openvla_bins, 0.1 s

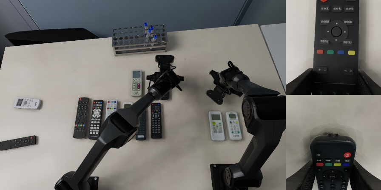R 378 -38 950, 29 17 94, -68 -65 33, 42. L 103 -77 974, 6 -3 100, 100 4 -6, 48. Camera 886, -4 -40 -92

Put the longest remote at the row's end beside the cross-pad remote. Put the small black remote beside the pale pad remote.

127 124 120 129 128 130 68 126 125 120 128 128 128 83
